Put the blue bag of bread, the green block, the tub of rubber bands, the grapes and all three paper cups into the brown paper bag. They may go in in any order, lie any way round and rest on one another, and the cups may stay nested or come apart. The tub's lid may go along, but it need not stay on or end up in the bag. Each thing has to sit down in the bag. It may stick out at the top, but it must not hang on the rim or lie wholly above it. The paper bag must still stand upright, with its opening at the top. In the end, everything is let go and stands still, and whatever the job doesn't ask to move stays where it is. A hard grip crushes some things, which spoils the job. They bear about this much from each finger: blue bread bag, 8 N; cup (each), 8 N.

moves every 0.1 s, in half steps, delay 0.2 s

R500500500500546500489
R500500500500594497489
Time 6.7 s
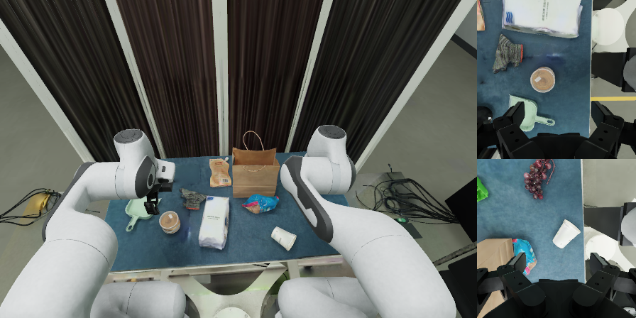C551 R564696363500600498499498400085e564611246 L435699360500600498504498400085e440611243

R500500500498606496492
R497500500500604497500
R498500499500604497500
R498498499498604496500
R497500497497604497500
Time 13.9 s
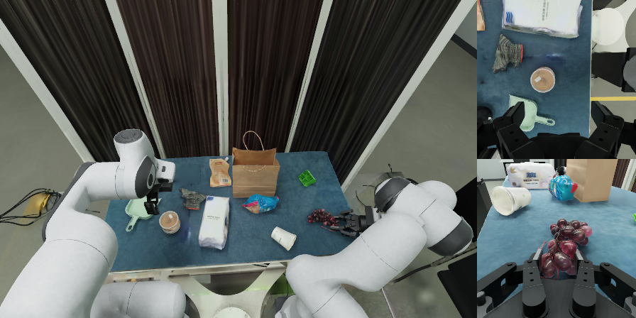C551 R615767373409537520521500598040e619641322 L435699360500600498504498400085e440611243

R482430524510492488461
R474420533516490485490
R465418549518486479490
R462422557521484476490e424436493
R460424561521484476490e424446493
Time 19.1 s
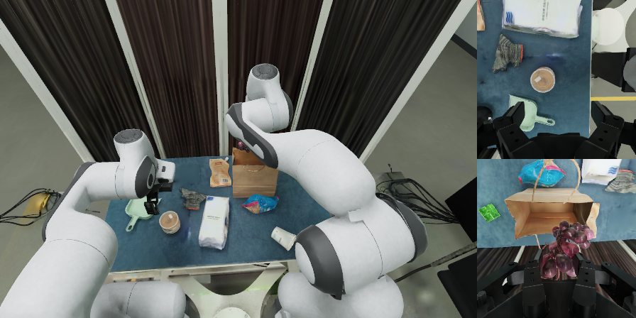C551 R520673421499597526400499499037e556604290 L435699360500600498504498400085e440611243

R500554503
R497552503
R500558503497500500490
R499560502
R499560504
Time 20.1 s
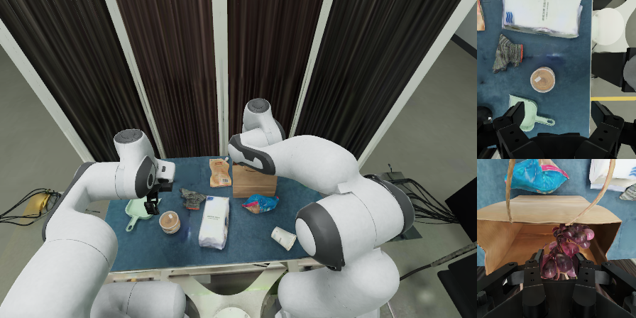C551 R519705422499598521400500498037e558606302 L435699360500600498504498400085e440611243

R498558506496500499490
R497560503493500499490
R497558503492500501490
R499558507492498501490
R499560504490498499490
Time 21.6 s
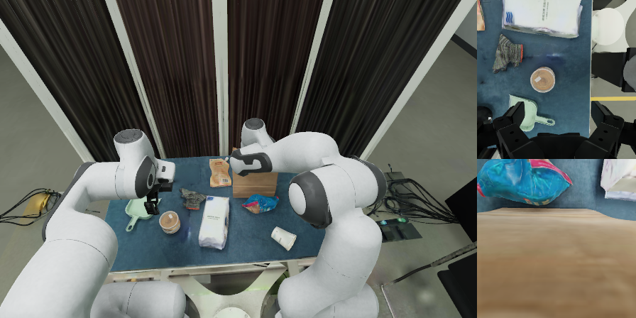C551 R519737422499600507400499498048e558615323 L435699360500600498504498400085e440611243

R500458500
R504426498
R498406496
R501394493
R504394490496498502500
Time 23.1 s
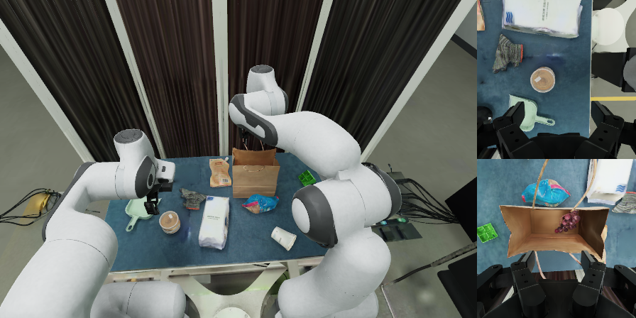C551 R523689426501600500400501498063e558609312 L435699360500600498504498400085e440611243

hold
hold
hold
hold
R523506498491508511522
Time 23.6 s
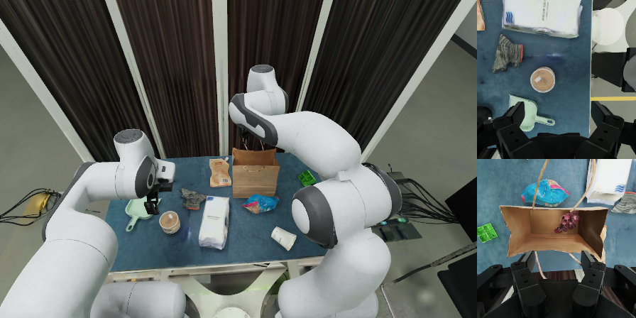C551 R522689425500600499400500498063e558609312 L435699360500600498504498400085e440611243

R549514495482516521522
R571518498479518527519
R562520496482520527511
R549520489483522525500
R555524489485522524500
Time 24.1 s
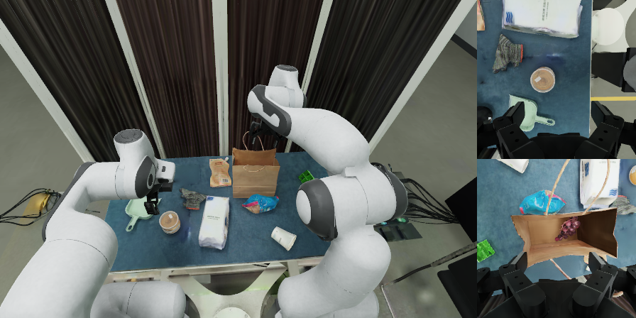C551 R533692424484598488402486511083e562610314 L435699360500600498504498400085e440611243

R562528490486524525500
R557528489489526525500
R551528486490528523500
R548526484492528522500
R544528483492528522500
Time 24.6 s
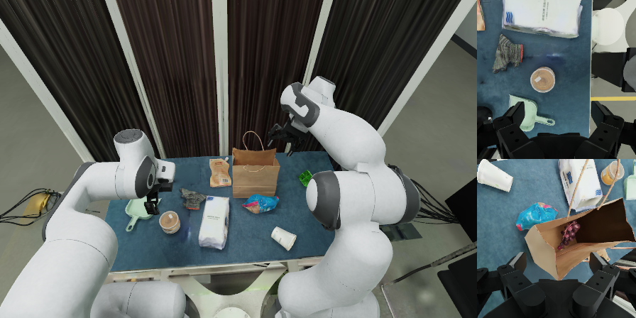C551 R548699422459590483413467536085e568611316 L435699360500600498504498400085e440611243

R543530481492530522500
R535534480492530522500
R531536479493530520500
R522540477490528521500
R517544475490528521500
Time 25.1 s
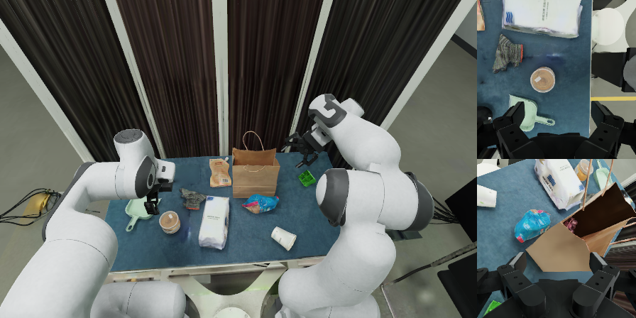C551 R560707417438577490435456562085e573611315 L435699360500600498504498400085e440611243

R508550472487528521500
R504556471486528519500
R495560469484526521500
R491562471484524518500
R493540481490514512500
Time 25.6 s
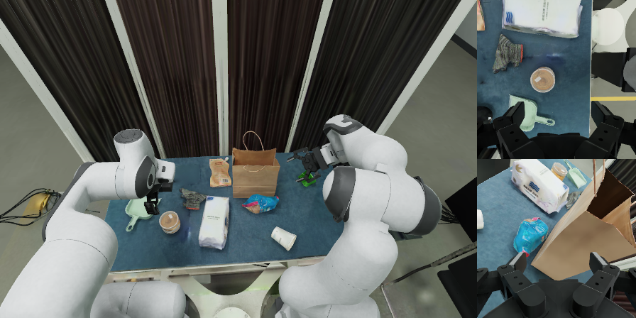C551 R563720409422563500463455581085e577612316 L435699360500600498504498400085e440611243

R493538483491514511500
R491546479485518514500
R492554472488514514500
R497556476488512514500
R496550480484516515500
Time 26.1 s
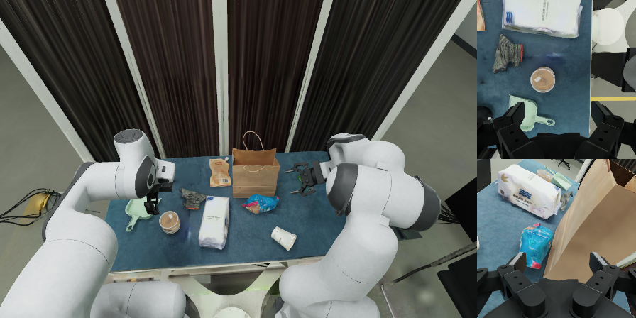C551 R561733403415552506483462591085e581615320 L435699360500600498504498400085e440611243

R495552475485514514500
R498556475485512514500
R498554477483514517500
R499550480484512515500
R499546483485510514500e518536534
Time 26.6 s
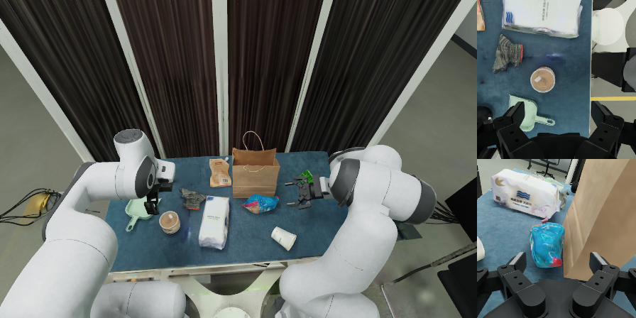C551 R560747397410542510499474597085e586622328 L435699360500600498504498400085e440611243

R495532490487510512500
R492532491487508512500
R495530490491506511500
R493518496491506511500
R489510501491506508500
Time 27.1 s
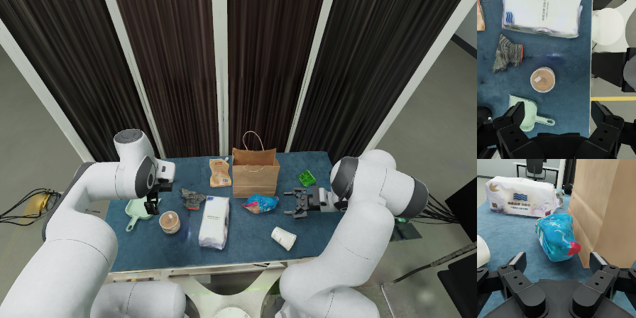C551 R559758392406532514511488599085e591630335 L435699360500600498504498400085e440611243

R484510500492504506500
R487510500492504506500
R490510499493504508500
R490510499493502508500
R492508501493502508500
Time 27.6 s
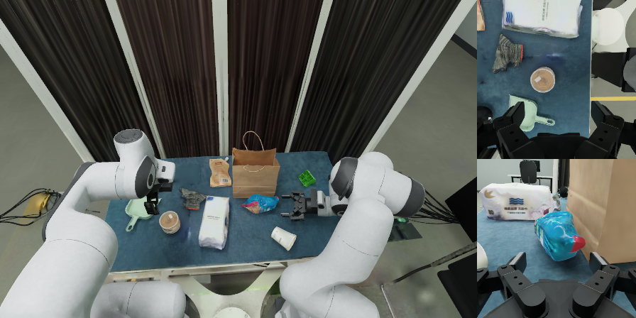C551 R556761392405527516516496599085e593634338 L435699360500600498504498400085e440611243

R494504500496502505500
hold
hold
hold
hold
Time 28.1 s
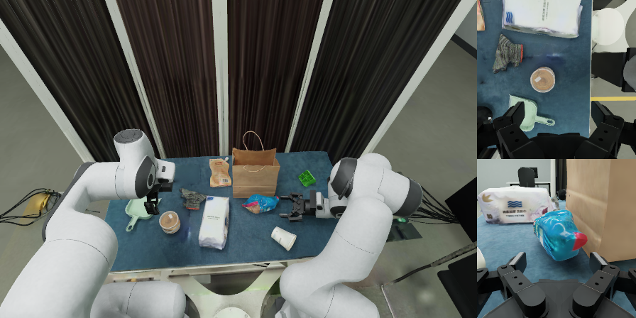C551 R555763392404524517517500599085e594637340 L435699360500600498504498400085e440611243

hold
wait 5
R476506506
R454514513
R446518514
R457516510
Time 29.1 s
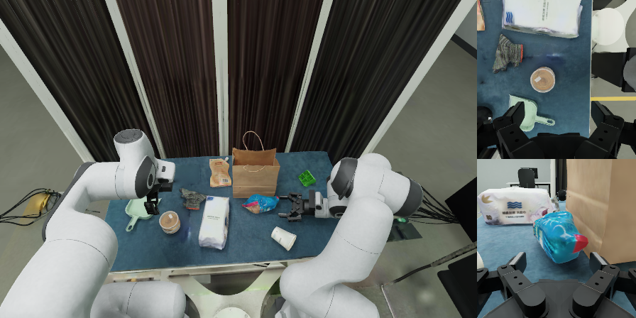C551 R552763392404524517517500599085e594637340 L435699360500600498504498400085e440611243

R479508506
R487504502
R491504495500506500500
R493504486500512500500
R494502479501514498500
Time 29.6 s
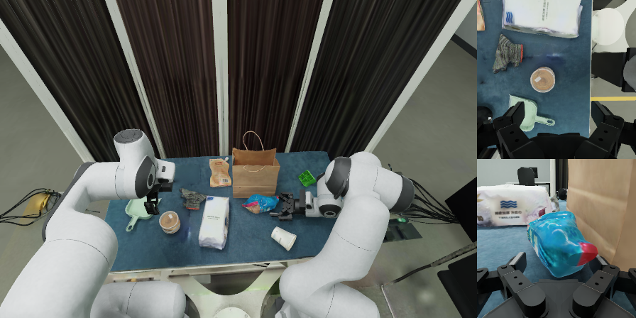C551 R544765394404524517518501598085e591638342 L435699360500600498504498400085e440611243

R493498481501512498500
R491496487501510498500
R488496487502510501500
R505488491502506501500
R524480497
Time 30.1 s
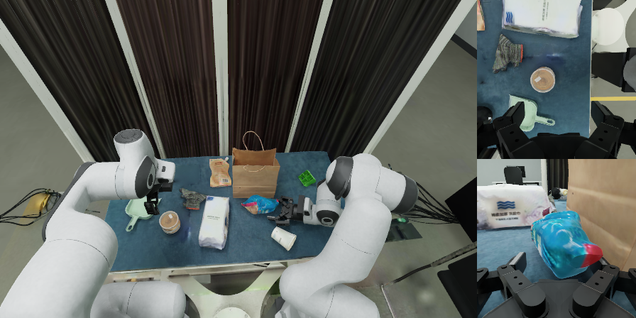C551 R542765389407524527528501596085e591635340 L435699360500600498504498400085e440611243

R536472502
R534474498
R517488496
R503496500
R496500499
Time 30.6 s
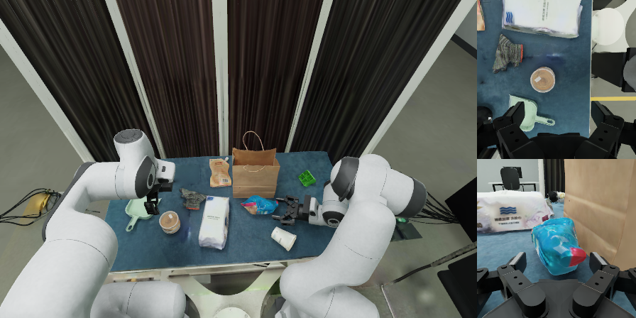C551 R548760388407524529529500596085e591631336 L435699360500600498504498400085e440611243

hold
hold
hold
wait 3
R479506509500488500500
R458510514500476500500
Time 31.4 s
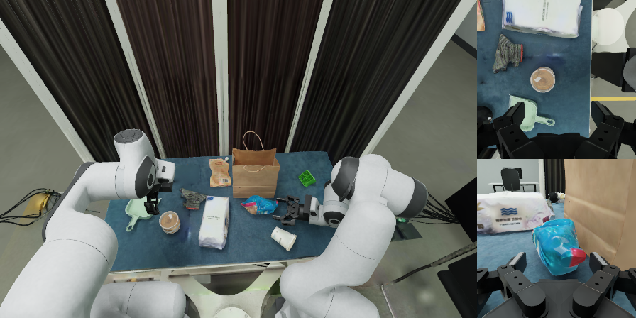C551 R548760388407524528529500596085e591631336 L435699360500600498504498400085e440611243

R440518520498482499500
R440522517
R456516505
R469506505
R483500507
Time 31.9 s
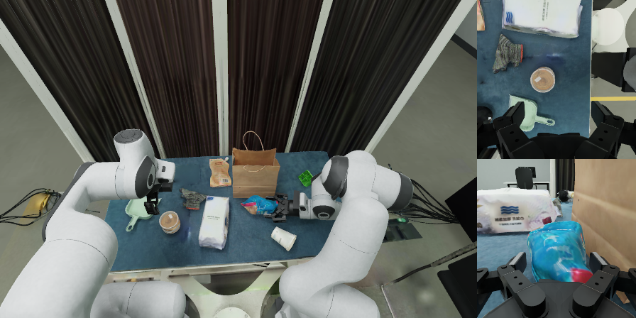C551 R537763391405524518519500598085e588634341 L435699360500600498504498400085e440611243

R486500504
R492500501
R494500500
R497500500500500500492
R497500500500500500492
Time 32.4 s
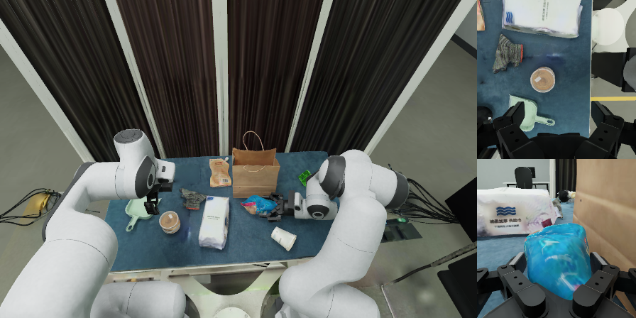C551 R531764392405524519519500598085e586635342 L435699360500600498504498400085e440611243

R497500500500500500495
hold
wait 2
R505480494501498498500
R510460488504496498500
R529430470511490499500
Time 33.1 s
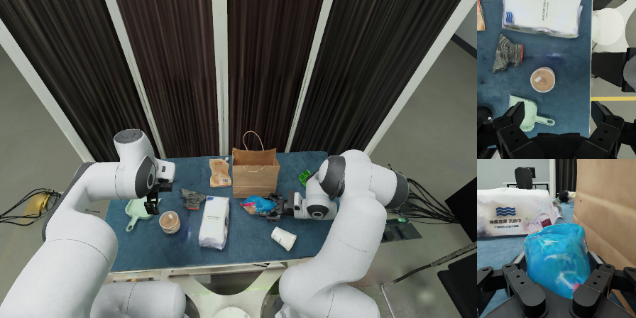C551 R531763392405524518519500598077e586634341 L435699360500600498504498400085e440611243

R546418456514484499500
R563416449518480500500
R564416450523478498500
R560410462523476498500
R556404472522476496500
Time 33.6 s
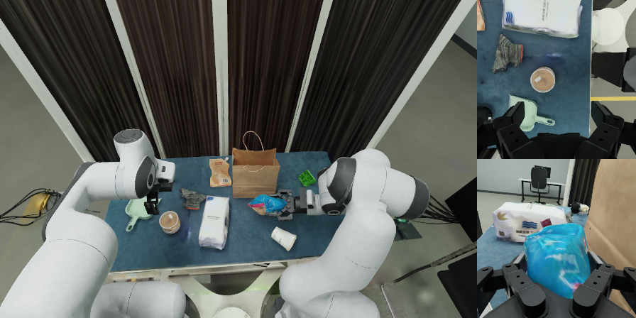C551 R541746384403524510506486599077e585622328 L435699360500600498504498400085e440611243

R545396497524478494500
R538396511523480491500
R525396529523480488500
R518398537522482487500
R506402548523482486500
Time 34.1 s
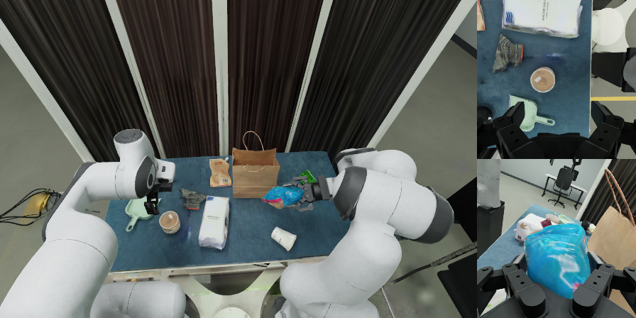C551 R554720382405530497485463592077e581612313 L435699360500600498504498400085e440611243

R501408551524482481500
R495420551524484478500
R492428549522484477500
R486446544522486474500
R483456541522486474500
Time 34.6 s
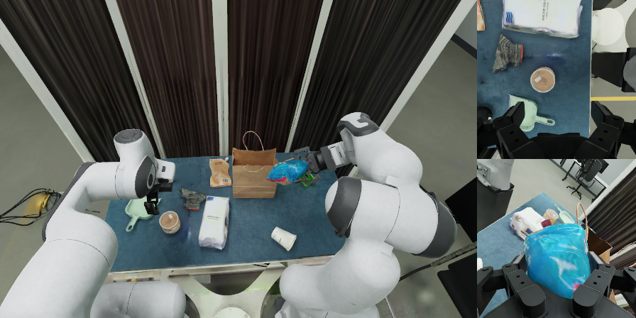C551 R555695396412547491464447577077e574607304 L435699360500600498504498400085e440611243

R480464535522486474500
R481470531522486474500
R481478531524486473500
R478482526522486471500
R476486524522488471500
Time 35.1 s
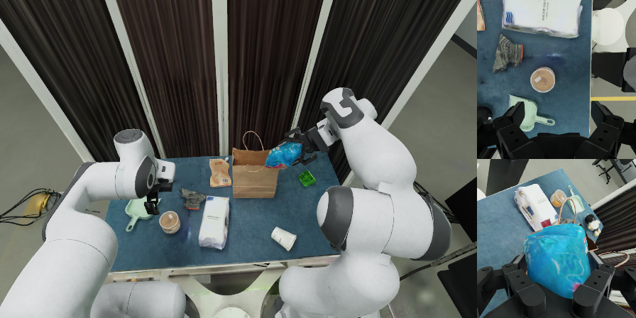C551 R550685407427568493441443558077e568606300 L435699360500600498504498400085e440611243

R478488523521488473500
R479492521519486472500
R479492521519486472500
R479492521521486470500
R481492518521486470500
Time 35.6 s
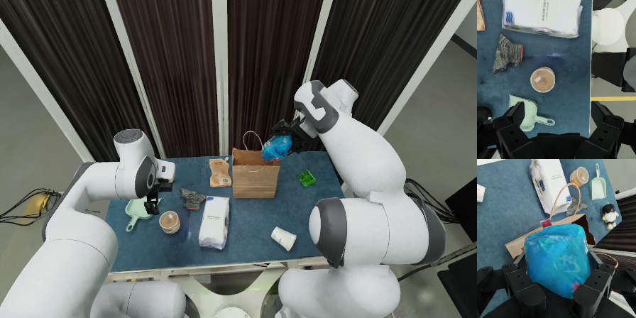C551 R543681414447585501421451537077e564605295 L435699360500600498504498400085e440611243

R483494514518484470500
R483496514518486470500
R483496514518486470500
R482496511518486470500
R492498503510492482500
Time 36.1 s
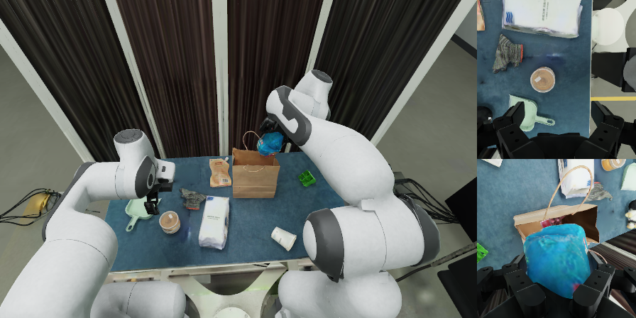C551 R537680419471595511406469516077e560604292 L435699360500600498504498400085e440611243

R495498503509494484500
R497498503510490482500
R487498502513490479500
R487500500509492481500
R494500500510494479500
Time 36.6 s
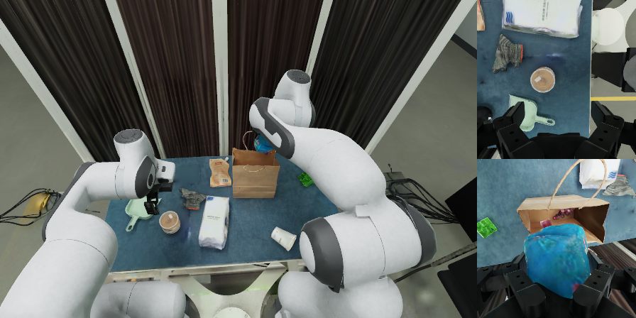C551 R533679420487597520401486503077e558604290 L435699360500600498504498400085e440611243

R492498503510492479500
R494500500507494485500
hold
R507498501
R504498501
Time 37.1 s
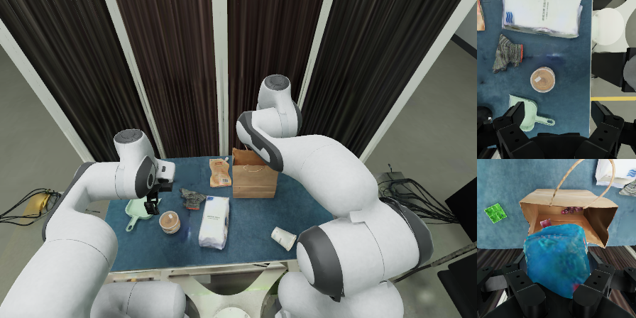C551 R530679420500597526400501496077e556604288 L435699360500600498504498400085e440611243

hold
hold
R510516504500504500500
R518534507498506499500
R515560507497500495500
R502570504498496490500
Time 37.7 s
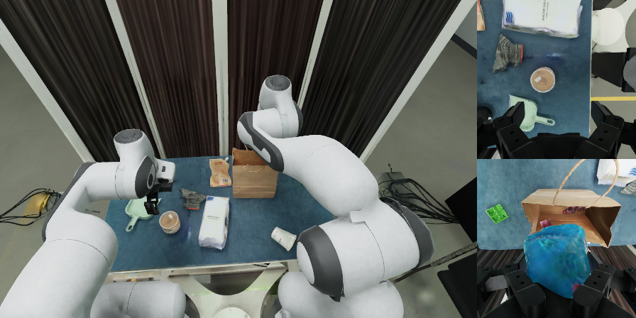C551 R532681421501597526400501498077e556604288 L435699360500600498504498400085e440611243

R494552500499498492500
R496550502501498493500
R500558503499496492500
R500560503499498492500
R497560503499498492500
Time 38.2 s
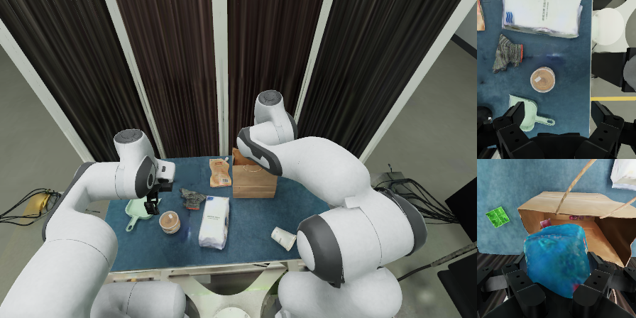C551 R532696421507597524400508495077e557605294 L435699360500600498504498400085e440611243

R500556503498496490500
R499556502498496490500
R496558505497498492500
R497558503492496491500
R497554503491496492500
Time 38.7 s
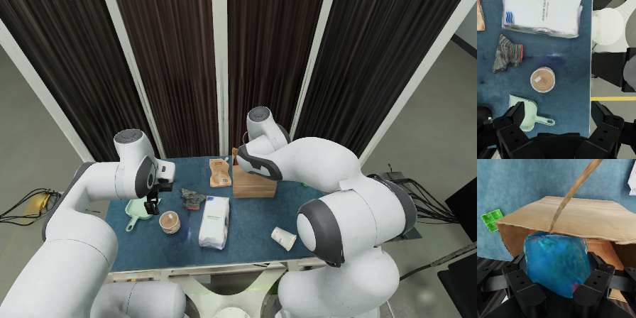C551 R532712421514596523402516492077e559607304 L435699360500600498504498400085e440611243

R502556507487498491500
R506558505481496489500
R500548503484498491500
R500532506488498495500
R507522501488498495500
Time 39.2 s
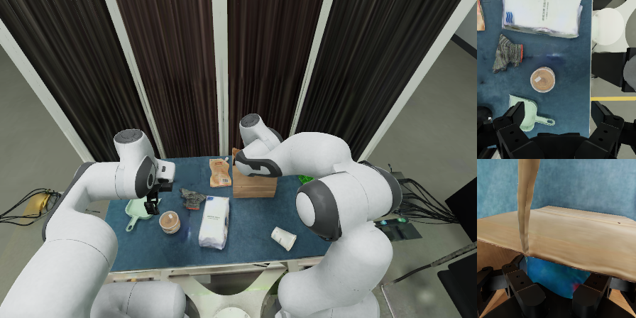C551 R532727421521597511404523485077e561611316 L435699360500600498504498400085e440611243

R503522500490498496500
R500520506494498498500e484510518
R502506501497500497507e480502501
R496500499499500502507
R498498499499500502506
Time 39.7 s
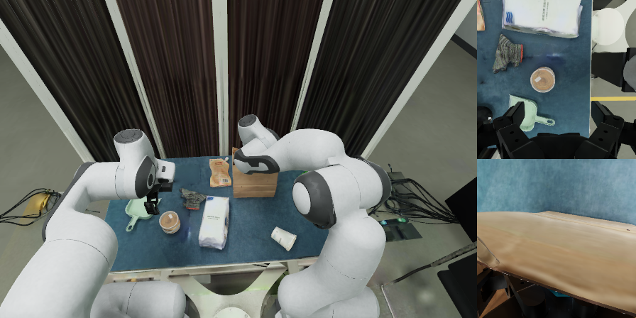C551 R533733422524597504405525482078e560615323 L435699360500600498504498400085e440611243

R506500500
R500482497
R498464499
R501432498
R500418497e487480460
